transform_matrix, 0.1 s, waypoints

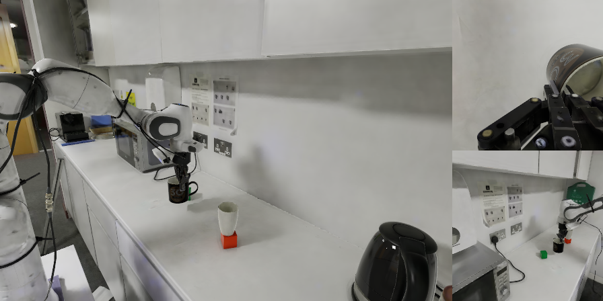R 535 -28 138, -2 0 -100, 18 98 0, 5. Camera 87 -786 577, 64 70 -30, 74 -67 3
matrix: -0.983 0.183 -0.020 0.535 0.183 0.983 0.005 -0.028 0.021 0.001 -1.000 0.138; gripper: 0.005

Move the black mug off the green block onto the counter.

matrix: -0.984 0.180 0.014 0.478 0.180 0.984 0.007 -0.073 -0.012 0.010 -1.000 0.128; gripper: 0.001
